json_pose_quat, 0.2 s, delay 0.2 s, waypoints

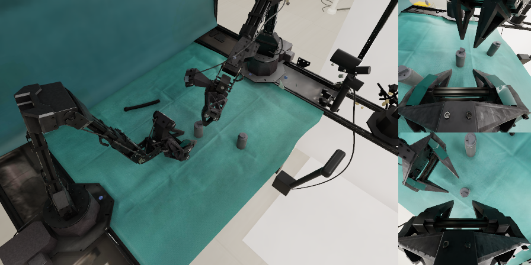R -64 -24 99, 18 30 -93, 59 -80 -14, 54. L -49 55 50, -7 -91 -42, -99 2 12, 60. Camera -445 408 775, 42 -44 -80, -73 -69 0
{"right": {"position": [-0.064, -0.024, 0.099], "rotation": [0.120, -0.938, -0.295, -0.135], "gripper": 0.054}, "left": {"position": [-0.049, 0.055, 0.050], "rotation": [0.421, 0.611, -0.579, 0.339], "gripper": 0.060}}

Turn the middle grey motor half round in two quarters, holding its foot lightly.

{"right": {"position": [-0.059, -0.015, 0.092], "rotation": [0.060, -0.948, -0.255, -0.182]}, "left": {"position": [-0.043, 0.055, 0.034], "rotation": [0.409, 0.574, -0.593, 0.390]}}
